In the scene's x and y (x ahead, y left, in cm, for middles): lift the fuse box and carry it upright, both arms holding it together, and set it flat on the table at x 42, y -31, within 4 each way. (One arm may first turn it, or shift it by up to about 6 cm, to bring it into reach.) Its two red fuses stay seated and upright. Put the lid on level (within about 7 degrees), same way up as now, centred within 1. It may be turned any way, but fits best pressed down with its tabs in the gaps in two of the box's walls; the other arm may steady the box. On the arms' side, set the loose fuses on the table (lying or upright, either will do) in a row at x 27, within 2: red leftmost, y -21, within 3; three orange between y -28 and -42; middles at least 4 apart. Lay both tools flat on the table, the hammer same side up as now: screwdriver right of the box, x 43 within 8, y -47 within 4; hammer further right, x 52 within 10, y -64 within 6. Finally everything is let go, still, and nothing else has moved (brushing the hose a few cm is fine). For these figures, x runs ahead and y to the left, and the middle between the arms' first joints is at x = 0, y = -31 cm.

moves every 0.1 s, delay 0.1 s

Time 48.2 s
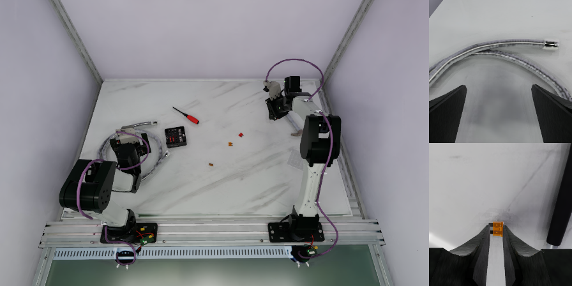C559 R571728423468581549584500554017 L418720386476521595597504524085

R486437487505508501490
R478452475502510501490
R473463467501512501490
R480474471501511500490
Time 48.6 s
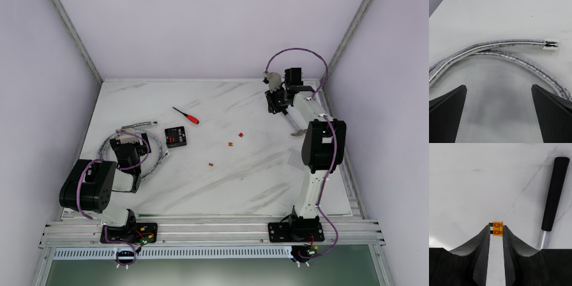C559 R566714419469579553585499553017 L418720386476521595597504524085

R483482474501513500490
R486487477502514500490
R482491473502515500490
R476487473504514500490
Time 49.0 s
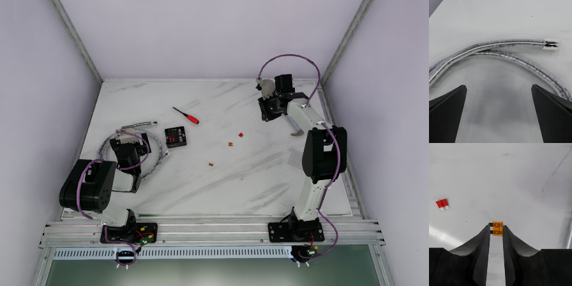C559 R558715407472582550588501548017 L418720386476521595597504524085

R473481476506515501490
R476478481507516501490
R477478482508517502490
R477480481507517502490
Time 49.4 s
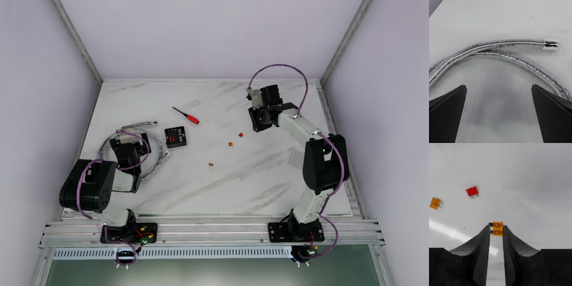C559 R547716396475583550591502542017 L418720386476521595597504524085

R478482481507517502490
R476480481507517502490
R475479481508518502490
R477478483508517503490
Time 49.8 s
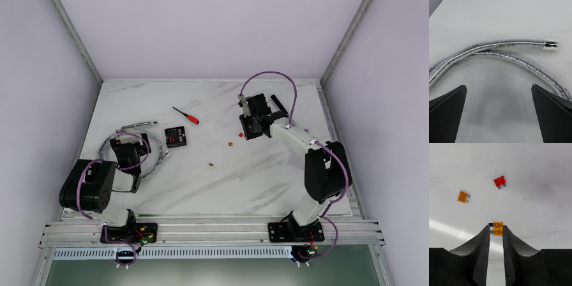C559 R538715387479583551593502536017 L418720386476521595597504524085

R476478482508518503490
R476477482507518504490
R477478482507518503490
R477483479505518503490
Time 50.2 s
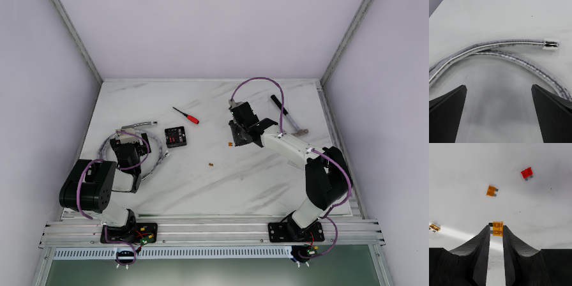C559 R526713379481581555596503529017 L418720386476521595597504524085

R479487478504519502490
R481488480504519502490
R484497482504519500490
R486507484503519499490
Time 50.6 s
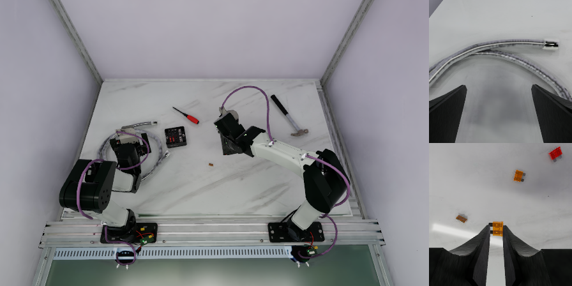C559 R516713369484581556598505521017 L418720386476521595597504524085

R490511490503517498490
R498522494501516497490
R505525499502515496490
R509526501502514496490
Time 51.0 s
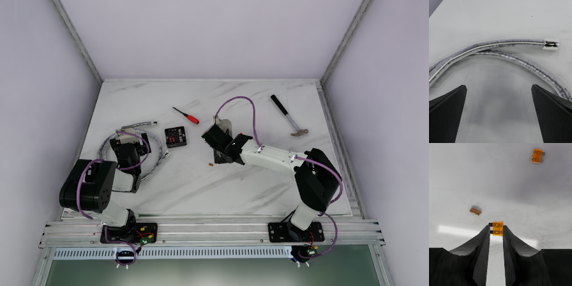C559 R511719363490583555599504513017 L418720386476521595597504524085

R508523503503512496490
R505517505504510497490
R504511508506508499490
R504509509506507499490
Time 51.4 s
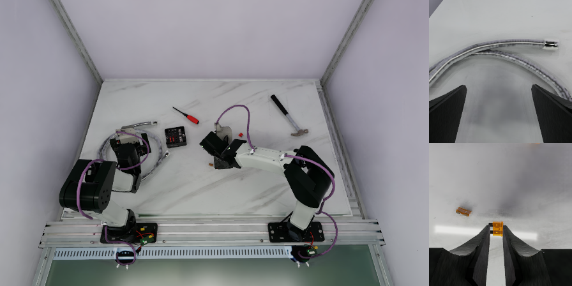C559 R513728360496585553600500507017 L418720386476521595597504524085

R504508509506507499490
R503506510506507499490
R503503510506506499490
R504503509506506499490
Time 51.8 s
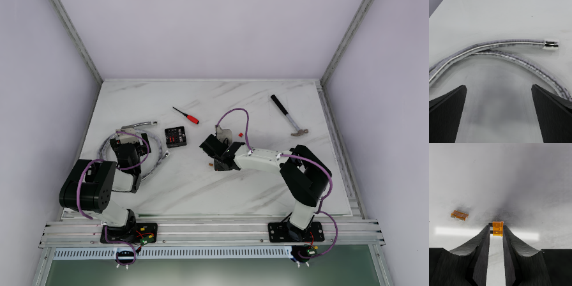C559 R513731360497585553600501505017 L418720386476521595597504524085

R504503510506505499490
R504505509506505498490
R504503509506505498490
R504500510506505498490
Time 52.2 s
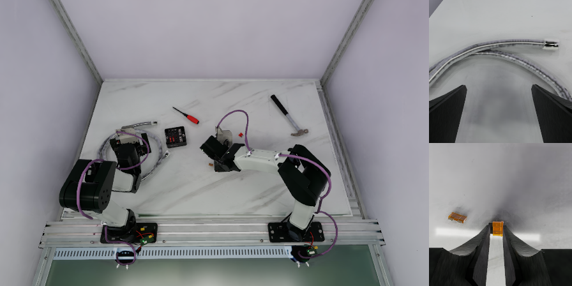C559 R513733360497585553600501505017 L418720386476521595597504524085

R504498509506505498490
R505498509505505498490
R505498508505505498490
R505498508505505498490
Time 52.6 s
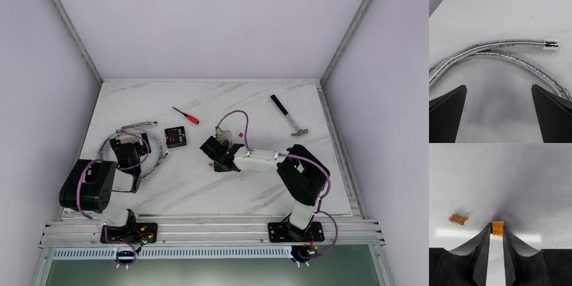C559 R513734361496584554600501505017 L418720386476521595597504524085

R505498508505505497490
R505498508505505497490
R506498508505505497490
R506498508505505498490
R506498508505505498490
R505498508505505498490
R506498508505505497490
R506498507505505497490
R506498507505505497490
R506498507505505497490
R506498507505505497490
R506498507505505497490
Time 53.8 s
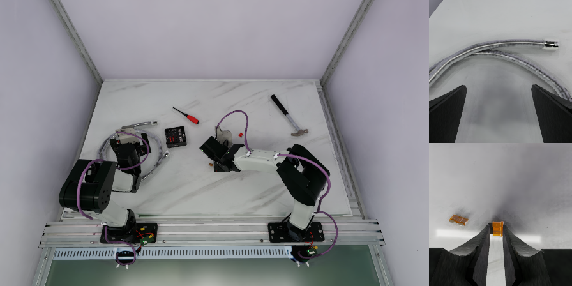C559 R512734361496584554600502505017 L418720386476521595597504524085

R506498507504505498490
R505498506503504498490
R503498504502503499490
R502498503
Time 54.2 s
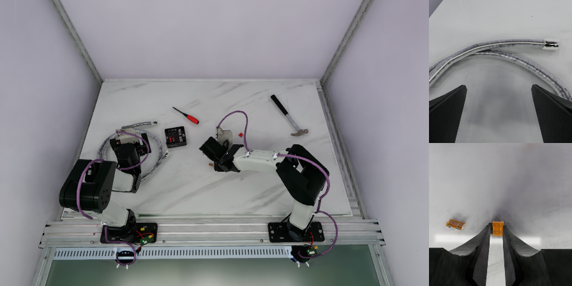C559 R513733362499583556600500502017 L418720386476521595597504524085

R501498503
R501498502
R501498502
R500493503501501501526
R499489504502500502526
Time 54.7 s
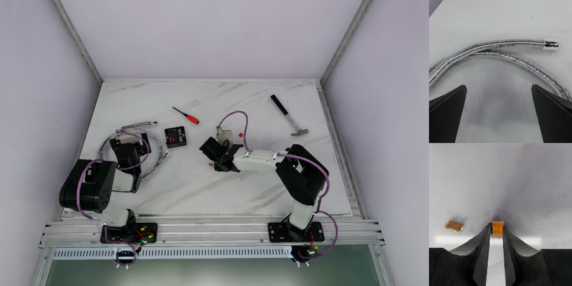C559 R514734362500582557600500501017 L418720386476521595597504524085

R494471508506500506524
R488452512509500511500
R490435512509500511500
R492422511508499510500
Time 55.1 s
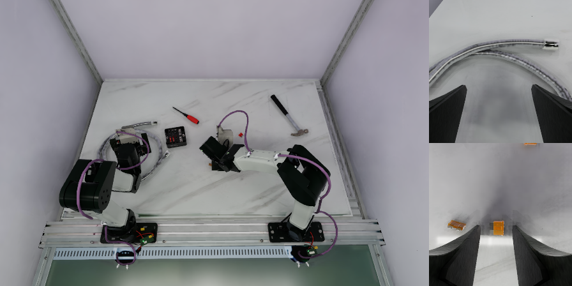C559 R513731362498581558600502501042 L418720386476521595597504524085

R496432512506491505500
R503451510503483500500
R506468511501475496500
R505472514501471495500
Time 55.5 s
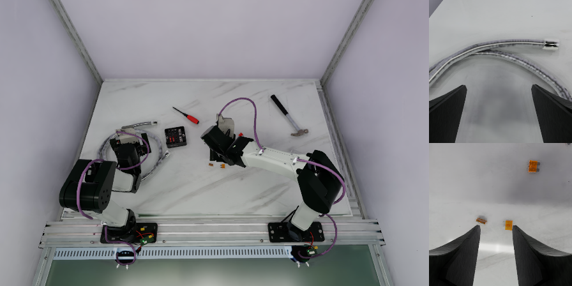C559 R511715366489577563599508507042 L418720386476521595597504524085

R501473517501468497500
R496471518503466498500
R494475518502466499500
R494480518502466499500
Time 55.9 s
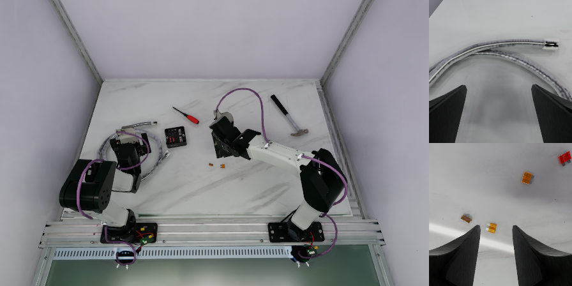C559 R514714370481580556595501530042 L418720386476521595597504524085

R493485518501466499500
R494491518500466498500
R495494517500466498500
R496495514499466498500
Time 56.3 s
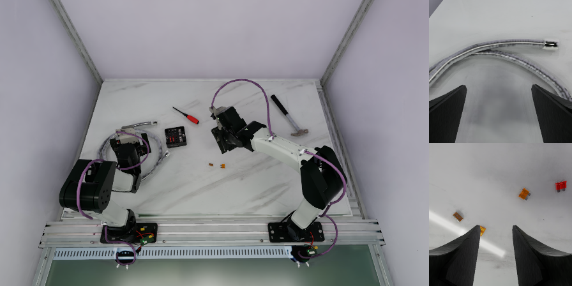C559 R515713375470582549584499554042 L418720386476521595597504524085

R497491513500466498500
R497489513500467499500
R498489513500467499500
R499490512499467499500
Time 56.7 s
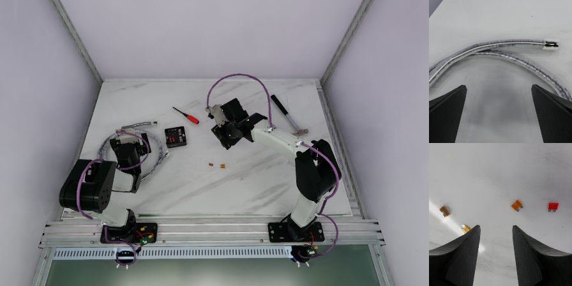C559 R516714380462584539568496574042 L418720386476521595597504524085

R500492511499467499500
R500492509499466499500
R501493508498466499500
R501493507498466500500
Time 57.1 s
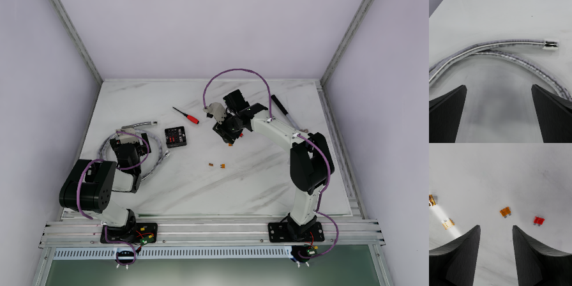C559 R517714385458586527547495588042 L418720386476521595597504524085

R501495507498467500500
R502497505497468500500
R502501503497472501500
R502504502497475501500
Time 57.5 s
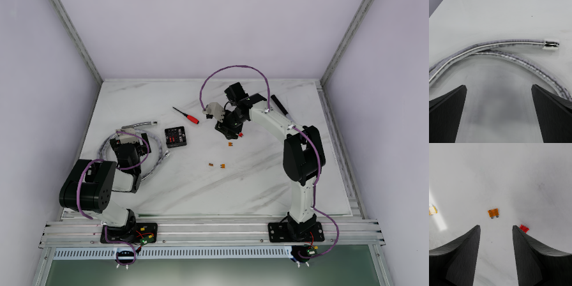C559 R518715389456589515522494597042 L418720386476521595597504524085

R502507496496482502500
R500506494496487503500
R498503493497491505500
R497501494497494505500
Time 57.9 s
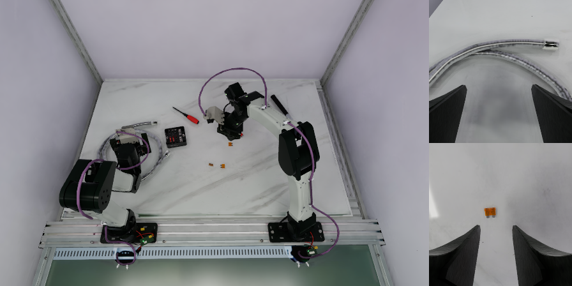C559 R520720389458591507508496600042 L418720386476521595597504524085

R498503493496496505500
R499504492496496505500
R500505491495497505500
R500505491495497505500
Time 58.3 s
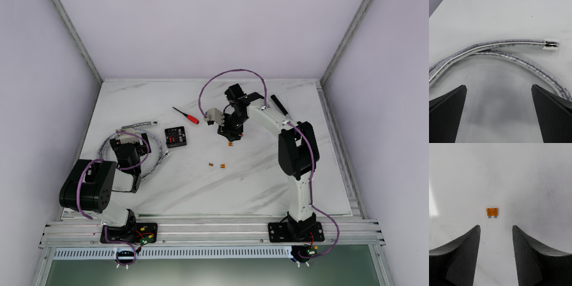C559 R520722388458591505506498600042 L418720386476521595597504524085

R498501494496497505500
R497499496497497506500
R496498497498497506500
R496498497498497506500
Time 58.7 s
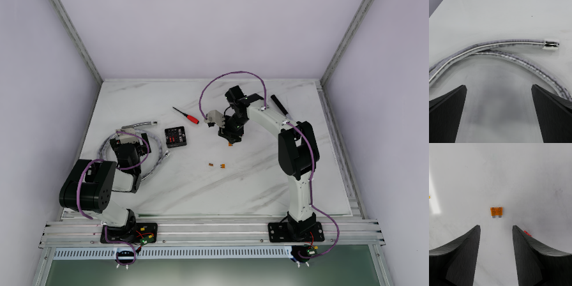C559 R521723387459591503506499600042 L418720386476521595597504524085

R496498497498497506500
R496497498498497506500
R496496498498497506500
R496496498498498505500
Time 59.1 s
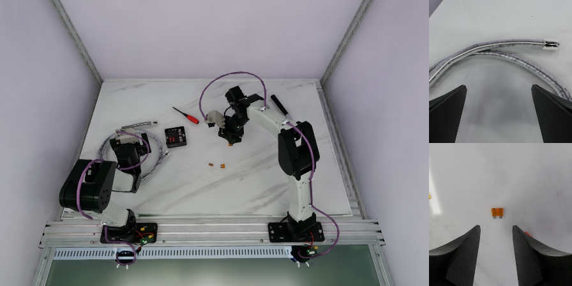C559 R521723387458591502505500600042 L418720386476521595597504524085

R497497498498498504500
R497497498498498504500
R497497498498498504500
R497497498498498504500
R497497498498498504500
R497497498498498504500
R497497498498499504500
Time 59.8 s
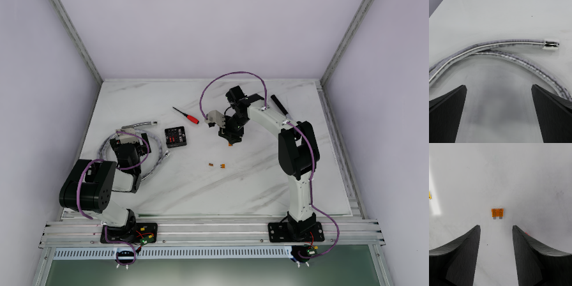C559 R520723387457590502504500600042 L418720386476521595597504524085

R498497498499499503500
R498498498
R499498498
R499498499
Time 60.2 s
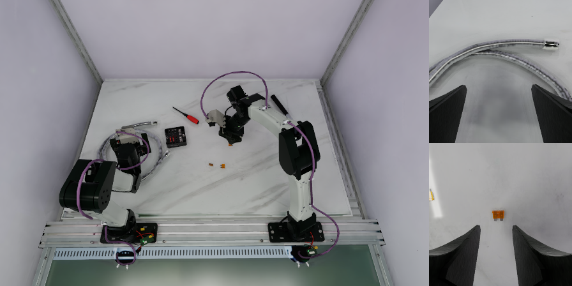C559 R520723387455589500504501600042 L418720386476521595597504524085

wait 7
R501508501500498500500
R501515502500496500500
R501517502500496500500
R502522502499497499500
R501522501
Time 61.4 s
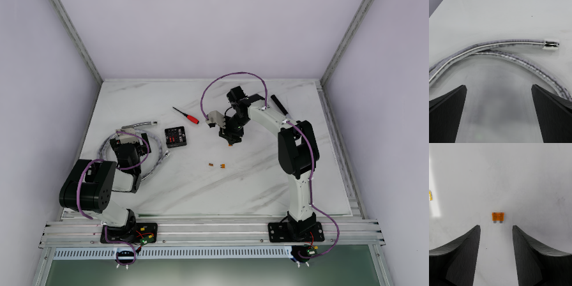C559 R520725387454589499501502600042 L418720386476521595597504524085

R501520502
R500517502
R500515503
R500514503
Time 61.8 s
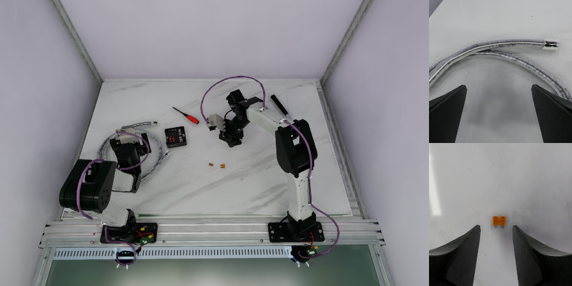C559 R520729386455589497499503600042 L418720386476521595597504524085

R500515502
R500516502
R500513502
R500510502
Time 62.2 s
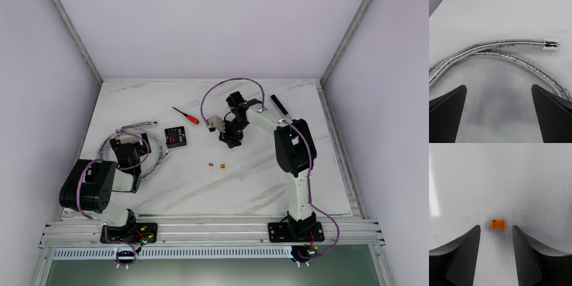C559 R520732387455589497499502600042 L418720386476521595597504524085

R501507502
R501506501
R501506501
R501506501
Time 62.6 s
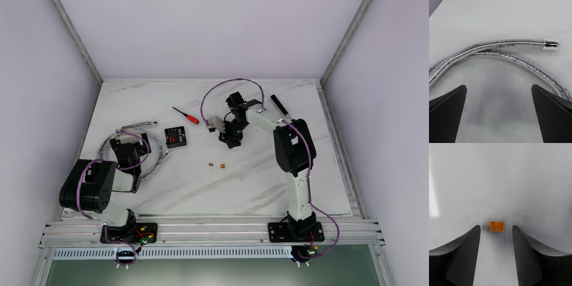C559 R520733387455589498499502600042 L418720386476521595597504524085

R501506501
R501505501
R501506501
R501506501
R501505501
R501506500
R501506500
R501506501
R501505501
R501505501
R501505501
R501505501
R501505501
R501505501
R501505501
R501505500
R501503500
hold
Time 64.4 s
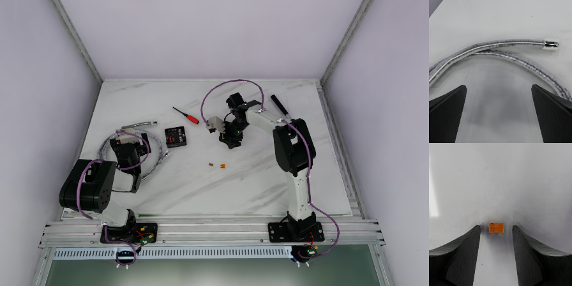C559 R520734387455589498499502600042 L418720386476521595597504524085

hold
hold
R500500499500500500460
R500500499500500500460
R500500499500500500470
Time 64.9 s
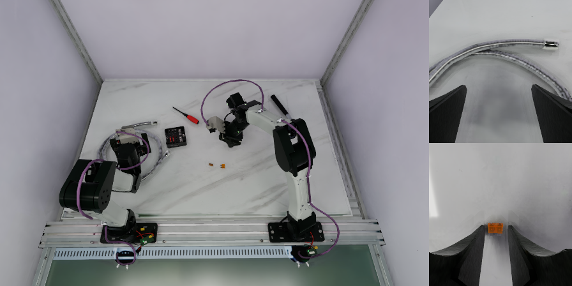C559 R520734387454589498499502600024 L418720386476521595597504524085

R500500499500500500483
R500500499500500500483
R500500499500500500483
R498492503502500501490
R496483507505500502490
R495464510507500503490
R493446513509500504490
R494431511509505505490
R496420507508509505490
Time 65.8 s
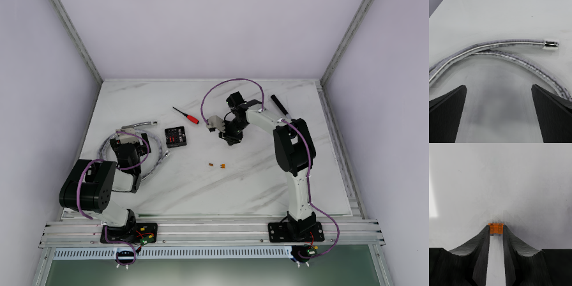C559 R519731389454589499499500600017 L418720386476521595597504524085

R502427488505517503490
R506438473501523502490
R510460460499527500490
R511479453497528499490
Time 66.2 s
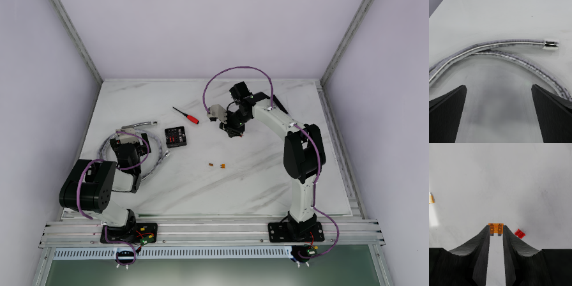C559 R520715386451587509512497599017 L418720386476521595597504524085

R507489465498523499490
R505491472501525500490
R503489476504527501490
R504496473505530502490
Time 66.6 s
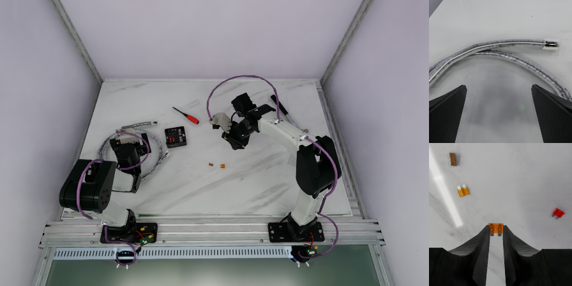C559 R524716372456589511531503595017 L418720386476521595597504524085

R501499474506531503490
R499509489507531503490
R498517501506530502490
R496518510506527501490
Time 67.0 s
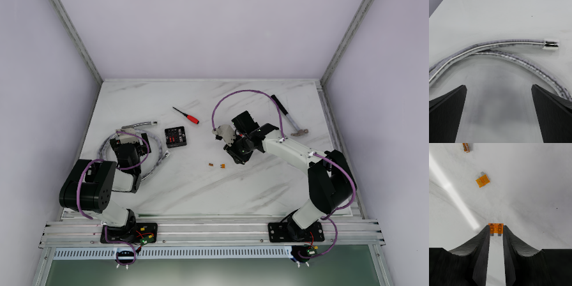C559 R526721360461590520552504586017 L418720386476521595597504524085

R495514513506521501490
R494512514506516501490
R495512512505511501490
R496510510504509500490
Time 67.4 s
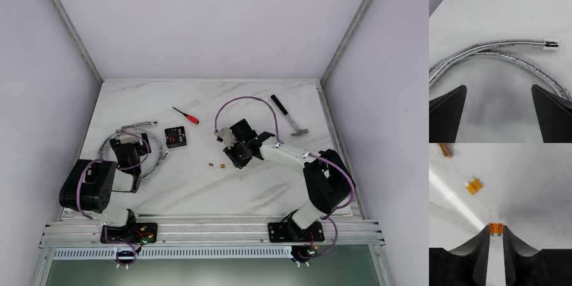C559 R526728360465590526565503576017 L418720386476521595597504524085

R496507509504507500490
R495504509504506500490
R496504508504505500490
R496504507504504500490
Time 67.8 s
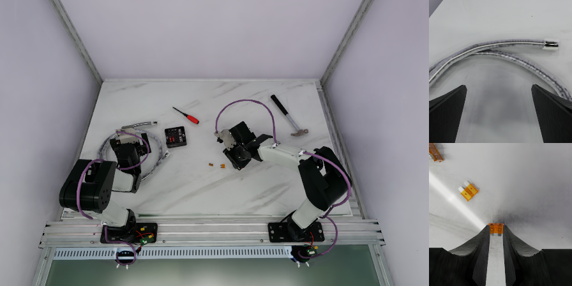C559 R526732360466590527568504574017 L418720386476521595597504524085

R497505507504504500490
R497504507504504500490
R497501507504504499490
R497498507504503499490
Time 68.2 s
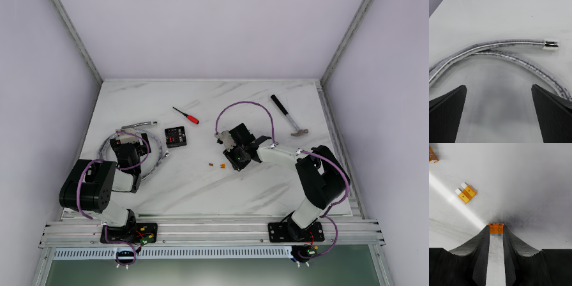C559 R526734361466590527568504573017 L418720386476521595597504524085

R497498506504503499490
R497498506503503499490
R497498506503503499490
R498498505503503499490
R497498505503503499490
R498498505503503499490
R498498505503503499490
R498498505503503499490
R498498506503503499490
R498498505503503499490
R498498505503503499490
R498498505503503499490
